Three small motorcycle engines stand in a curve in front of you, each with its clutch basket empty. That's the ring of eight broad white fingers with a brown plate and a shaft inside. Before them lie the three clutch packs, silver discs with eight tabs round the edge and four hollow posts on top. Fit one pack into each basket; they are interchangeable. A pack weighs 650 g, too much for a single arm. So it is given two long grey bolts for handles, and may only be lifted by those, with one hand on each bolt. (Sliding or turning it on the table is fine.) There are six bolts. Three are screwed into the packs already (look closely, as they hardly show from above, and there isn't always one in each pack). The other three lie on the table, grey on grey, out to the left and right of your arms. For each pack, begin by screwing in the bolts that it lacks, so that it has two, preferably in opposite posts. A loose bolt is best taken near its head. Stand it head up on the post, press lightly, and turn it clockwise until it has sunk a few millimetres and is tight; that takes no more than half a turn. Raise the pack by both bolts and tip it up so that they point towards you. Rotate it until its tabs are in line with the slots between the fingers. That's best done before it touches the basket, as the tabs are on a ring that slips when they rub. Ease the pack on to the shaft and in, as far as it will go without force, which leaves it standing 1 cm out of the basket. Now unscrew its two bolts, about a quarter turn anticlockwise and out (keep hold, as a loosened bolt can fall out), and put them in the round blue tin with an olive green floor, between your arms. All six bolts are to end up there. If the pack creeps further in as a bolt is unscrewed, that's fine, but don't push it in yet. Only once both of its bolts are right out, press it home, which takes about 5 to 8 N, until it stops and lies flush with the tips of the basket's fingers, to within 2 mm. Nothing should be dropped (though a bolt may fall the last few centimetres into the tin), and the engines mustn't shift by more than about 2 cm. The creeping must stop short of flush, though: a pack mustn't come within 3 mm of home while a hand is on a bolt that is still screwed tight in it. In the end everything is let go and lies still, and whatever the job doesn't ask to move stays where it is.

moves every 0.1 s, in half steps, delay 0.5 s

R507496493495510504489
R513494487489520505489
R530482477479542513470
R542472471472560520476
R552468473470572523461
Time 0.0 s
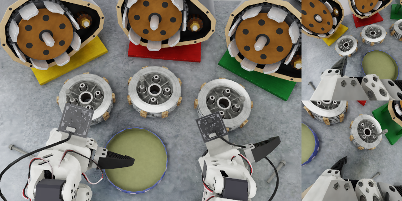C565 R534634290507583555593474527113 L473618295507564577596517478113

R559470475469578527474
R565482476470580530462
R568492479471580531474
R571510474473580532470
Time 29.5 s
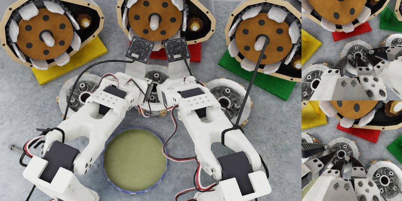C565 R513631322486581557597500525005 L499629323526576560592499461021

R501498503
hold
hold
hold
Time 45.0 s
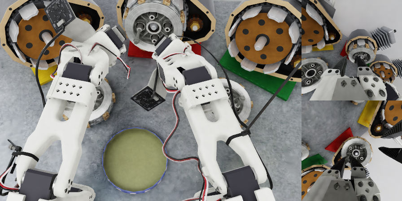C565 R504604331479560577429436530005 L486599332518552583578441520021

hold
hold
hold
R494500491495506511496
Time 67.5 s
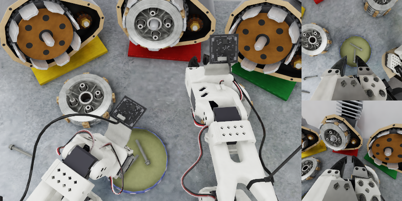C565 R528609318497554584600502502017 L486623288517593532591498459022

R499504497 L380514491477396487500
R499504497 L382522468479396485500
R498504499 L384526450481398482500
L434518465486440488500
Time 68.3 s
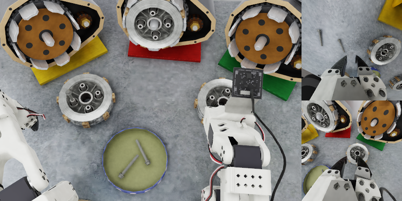C565 R533613303505568573600502492024 L440627291501600505549496587022

hold
L497508505502500501500
L494514513503502502500
L495532514500500500500
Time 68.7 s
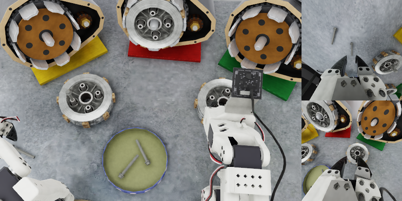C565 R533613303505568573600502492024 L437627289502600503541497591022

L497546515497498498500
L499548509
L499542504
L507534497496498495500
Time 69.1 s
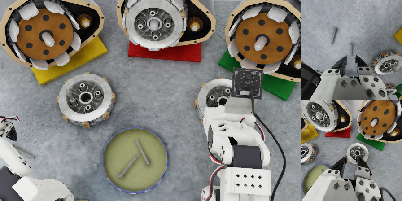C565 R533613303505568573600502492024 L436628290502600503540496591022

L513530492493500493500
L510518492495500494478
L508510496497500498478
L505508496497500498488
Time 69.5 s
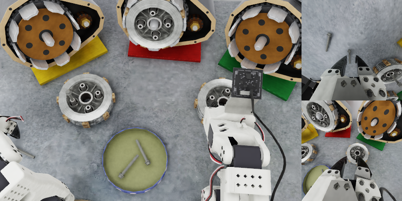C565 R533613303505568573600502492024 L435637293501600504539496592022

L505510496
L508510496
L508508496
L505508496
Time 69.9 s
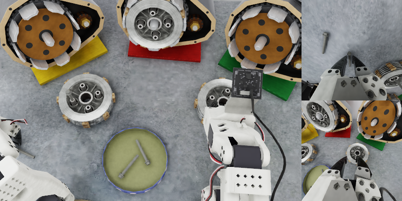C565 R533613303505568573600502492024 L435639292503600502538497592005

L505508496
L505508496
L504506498
L505506496
L504506498
L504506498
L505506496
L505506496
L505506496
L505506496
L504506498
L505506496
L503496499500502500496
L499484502
L504464508505510506496
L508444517512516511496
L523440537526538525496
L542446553536558532496
L564450558546572536496
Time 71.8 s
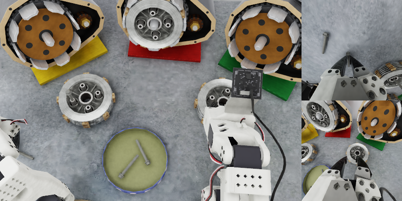C565 R533613303505568573600502492024 L436639292503600502538497592005

L578452560552578538496
L588454548556580536496
L593452537556578531496
L601454523558576528496
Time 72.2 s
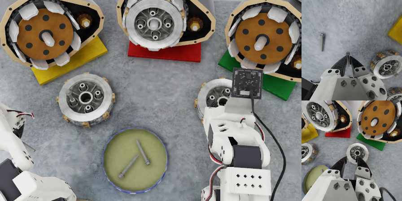C565 R533613303505568573600502492024 L442630299493599516561492579005

L603452512561576525496
L558470503537544513496
L515486503514512505496
L498490503
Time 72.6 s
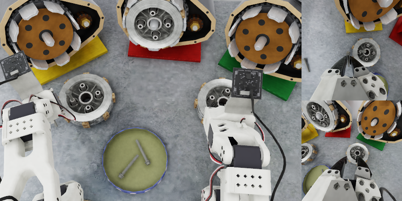C565 R533613303505568573600502492024 L460621309491582556595491529005

L499490502
L499490502
L499490502
L499492502
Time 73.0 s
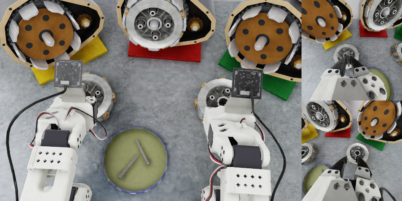C565 R533613303505568573600502492024 L474617310505565575600498494005

L499494502
hold
hold
L502504508503500499496
L503508517508500498496
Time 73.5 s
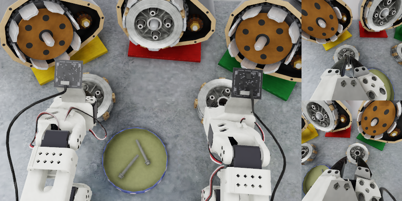C565 R533613303505568573600502492024 L474616310505564576600499494005

L509512530518502498496
L513516541528504498496
L517518536531506497496
L516520526531506497496
L514522512521504497496
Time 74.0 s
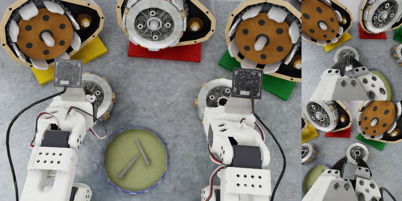C565 R533613303505568573600502492024 L474615312506560580600499494005

L509526501511504498496
L506524499
L504526498
L503518495498502499508
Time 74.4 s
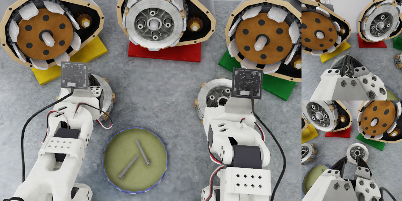C565 R533613303505568573600502492024 L476617320509538592600499491005

L502514494
L501508491
L501504488500500500500
L498512489
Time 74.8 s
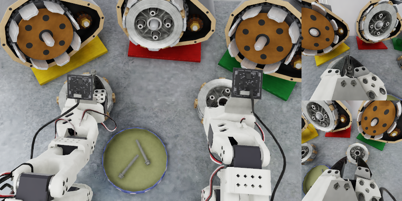C565 R533613303505568573600502492024 L477621321510533594599499490005

L492520490496498499500
L496518495496498499523
L499516497496500499523
L497504501500498500516
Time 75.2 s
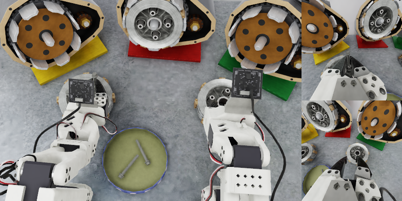C565 R533613303505568573600502492024 L477623320510532594599499489005

L496500499
L492492497498496499500
L488486497496494499500
L487472491495492494500
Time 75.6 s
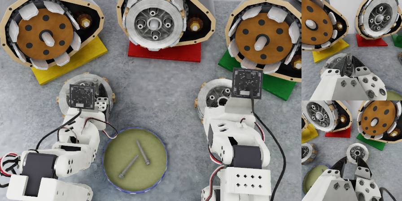C565 R533613303505568573600502492024 L477625319510532594599499489018

L490458486497492491500
L493460485491484467500
L496470488484476445500
L496482495474464424500
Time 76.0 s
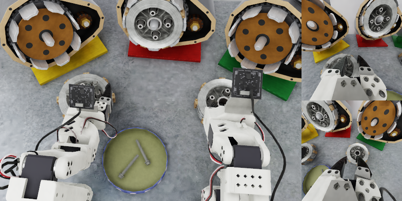C565 R533613303505568573600502492024 L476623319509533594600499491027

L496488502470454412500
L496494502467446410500
L496498499464442410500
L495498504465438416500
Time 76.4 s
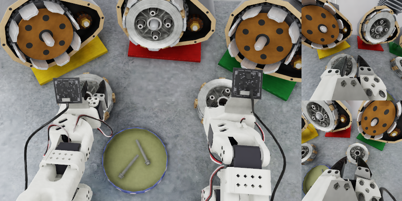C565 R533613303505568573600502492024 L475617315508541591597477502027

L496494509466434419500
L498494513465430423500
L501496513466428426500
L501496513467424431500
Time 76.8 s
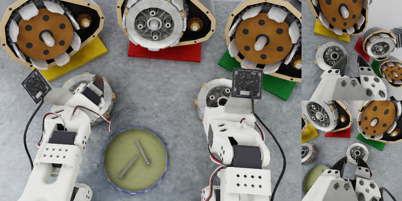C565 R533613303505568573600502492024 L474615315507557582555429544027

L499496512467418434500
L500498510467414439500
L499500509466412443500
L498502506467410449500
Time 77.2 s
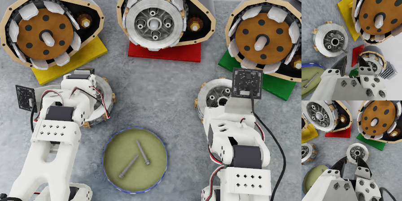C565 R533613303505568573600502492024 L473614318506573568480434572027

L499502504468406454500
L502504501469404457500
L501506498470402462500
L501506498468400469500
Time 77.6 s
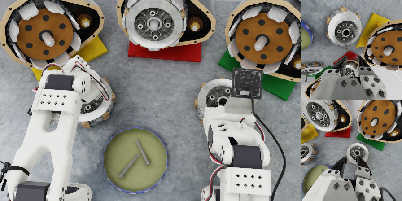C565 R533613303505568573600502492024 L472614319505584554422470555027

L501506496468398473500
L502506494471396478500
L501506491472396484500
L501504496483440493500
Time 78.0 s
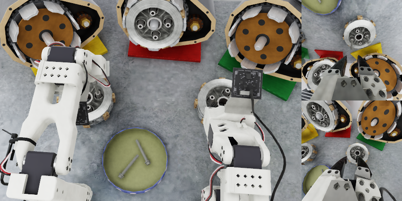C565 R533613303505568573600502492024 L472616319504594534402511481027

L502502501496486499500
L500500500
hold
L501504503
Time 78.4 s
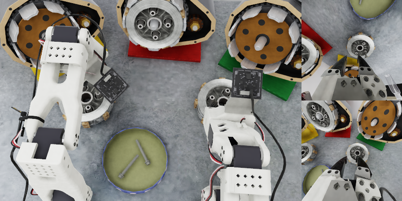C565 R533613303505568573600502492024 L473617316503599514447513416027

L501508506
L499518504494498501500
L499528502490498500500
L500534500489500502500
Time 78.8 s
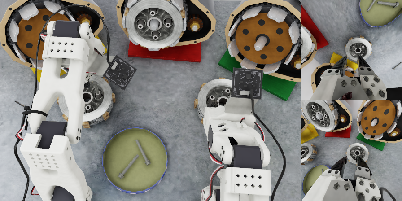C565 R533613303505568573600502492024 L473617317503599512452512413027

L502532501490500500500
L495532497487498501500
L488530492487494501500
L488514489496494499500
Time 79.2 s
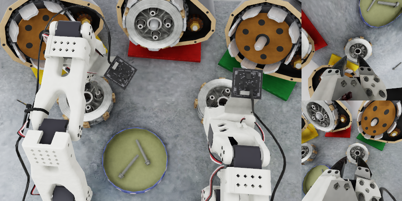C565 R533613303505568573600502492024 L473619317502600509452509413027

L487506487498494499500
L491500492500494500473
L495502497500498500473
L497502501500498500483
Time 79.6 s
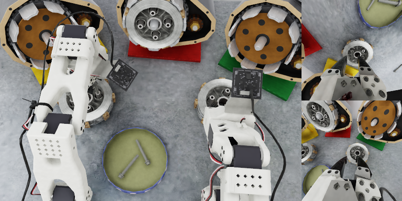C565 R533613303505568573600502492024 L473625317502600501452502412027

hold
hold
hold
L498506499500512500496
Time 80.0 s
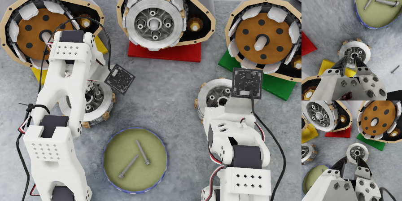C565 R533613303505568573600502492024 L472627315502600499454500411005

L498512499497526501496
L498516499496556499496
L497520501496580499496
L496516502497596498496
L497512505497604498496
L499510504497604498507
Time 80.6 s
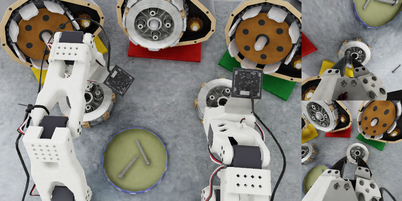C565 R533613303505568573600502492024 L472627315502600500447501415005

L502508504497604498500
L505508506497606498500
L510508507497608498500
L512508503497606498500
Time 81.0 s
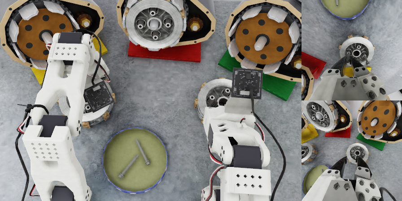C565 R533613303505568573600502492024 L470628316502600500405501469005

L511508502497606498500
L509506501497606498500
L512508501497606498500
L513506499498594499500
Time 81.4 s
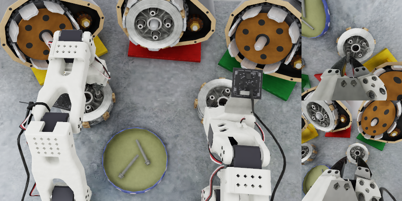C565 R533613303505568573600502492024 L470628319501600500407501536005

L510504500498580499500
L507498500500550500514
L504494501503524499510
L503494499503502499506
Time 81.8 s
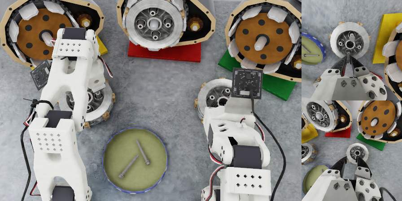C565 R533613303505568573600502492024 L473628321501600500468500595006

L501498498503490499500
L499496494500460500500
L494498491496436499500
L493494495497426501500
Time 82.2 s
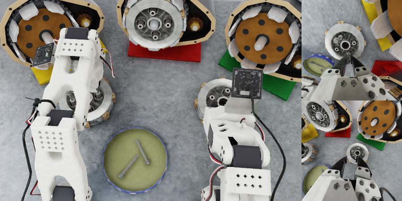C565 R533613303505568573600502492024 L474629321501600500506500600015

L493494500498422499500
L493498503498446499500
L493502503497472501500
L497504501497488501491
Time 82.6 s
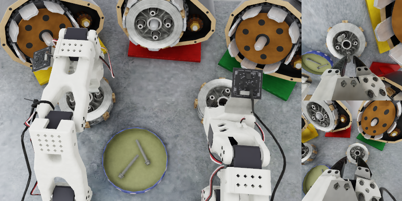C565 R533613303505568573600502492024 L473628320501600501480499598015

L498500499500496500491
L500500500500498500495
hold
hold
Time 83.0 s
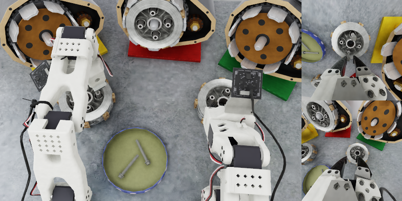C565 R533613303505568573600502492024 L472627320501600501443500582015

hold
L499502497497510501506
L499504497497522501500
L506508499498548499500
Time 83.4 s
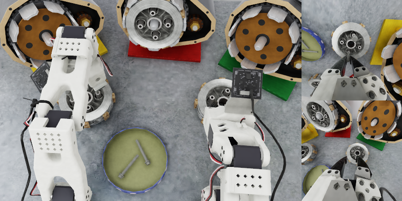C565 R533613303505568573600502492024 L472627320501600500442500581005

L512512501498570499500
L512510501498576499500
L512508501498574499500
L509500504503552499500
L507494505506530499500
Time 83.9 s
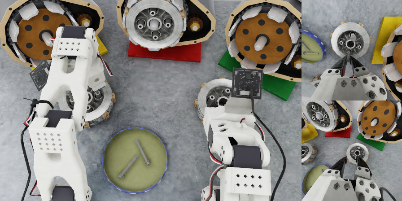C565 R533613303505568573600502492024 L472627321501600500456500590005

L505496503504516501500
L505498503503508499500
L504500505
hold
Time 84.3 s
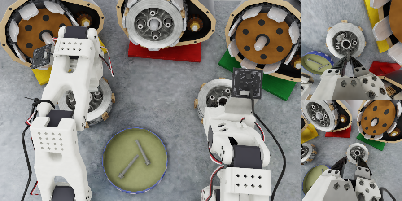C565 R533613303505568573600502492024 L474628321501600500501500600005

L503498502
L505498503
L503498502
hold
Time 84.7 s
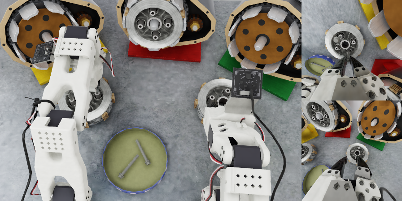C565 R533613303505568573600502492024 L474628321501600500507500600005

hold
R490496510503494499500 L499500502503500499526
R480492523507488500500 L501500503503500499526
R452494542513474499500 L499502494497500501519
R429496554516464499500 L499504487
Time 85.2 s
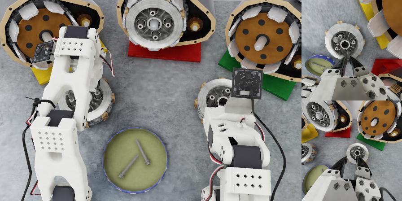C565 R533613303505568573600502492024 L474628321501600500508500600005

R405502554516456501500 L495498482497498501500
R391506549518454502500 L492492480497496501500
R380514534517452504500 L494472484503498499500
R374520521517452504500 L496454488508500498500
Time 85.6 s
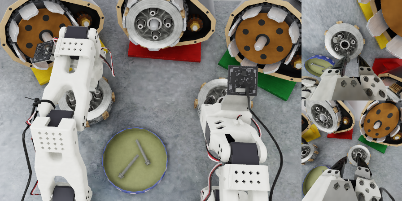C565 R528612308498564577600501501024 L474628321501600501508499600030

R372526500517452507500 L497452491516522501500
R370530484516452509500 L493458495521542505500
R422522486508472503500 L490482493515566510500
R476508496502492501500 L487502494510586517500
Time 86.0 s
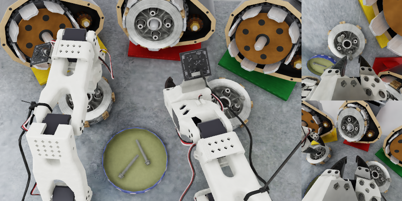C565 R510613317475555580596500529024 L474625320501600504508496600031

L484510491506592519500
L484510491507592522500
L482512490506594523500
L483512489506592526500
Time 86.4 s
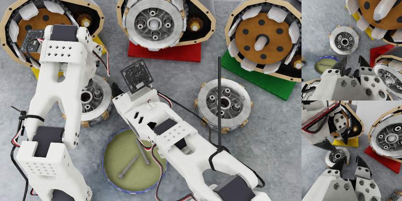C565 R486618318448544573581499558024 L473616319502598518533483593031

L483512489506592526505
L485514487505592528505
L486520488504582527500
L487524491503570524500
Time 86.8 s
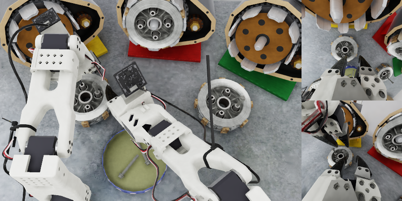C565 R484618317447543573580499560024 L471617318502597525592488539031

L489538498500540514500
L492548502497512505500
L494544498493478493500
L496536495494450484500
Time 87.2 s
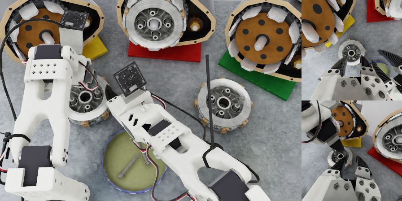C565 R484618317446543573580499560024 L468619317501595531595509471035

L496518495499430477500
L497508493498422474500
L499504494499434477500
L498504492497452483500
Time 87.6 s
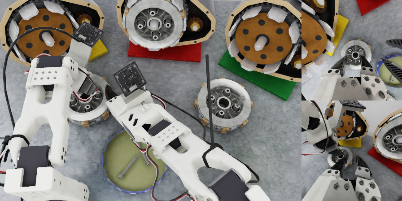C565 R484618318446543573580499560024 L467626318500594533590514459035

L498502492496482495500
L497500493496508502500
L498486489496528509500
L497472486497538512500
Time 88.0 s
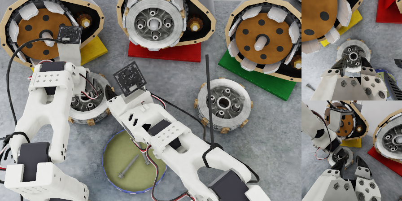C565 R484618318446543573580499560024 L467628318500594533600498507035

L494456474512522511495
L492444463526508508495
L489458449547488503490
L486472447566474496492
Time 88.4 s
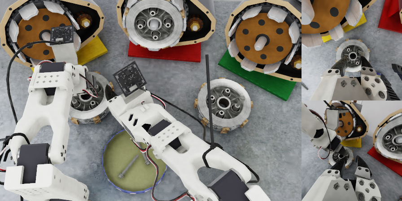C565 R484618318446543573580499560024 L467627317500595533600498505035

L484500455575470493491
L482520466581470492495
L489526478549480492500
L495522489522490496500
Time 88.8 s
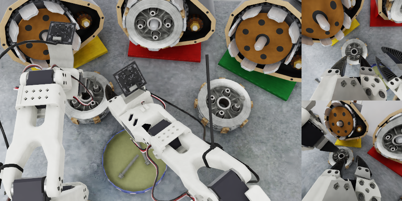C565 R484618318446543573580499560024 L466615312497584553600506496029

L498512496
L498508499
L498508499
L499508497
